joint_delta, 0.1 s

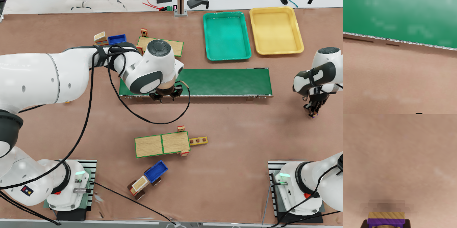R joints 40 21 -49 -148 -7 138 -36, 307 -664 33, -44 -26 -86, 53 -85 -1, 31. L joints -34 13 -21 -120 2 131 -64, 326 62 174, -5 0 -100, 16 -99 0, 53. Camera -22 4 1024, 31 4 -95, 1 -100 -4

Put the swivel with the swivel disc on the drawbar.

R589390449461406454585469 L501457505447516526488501
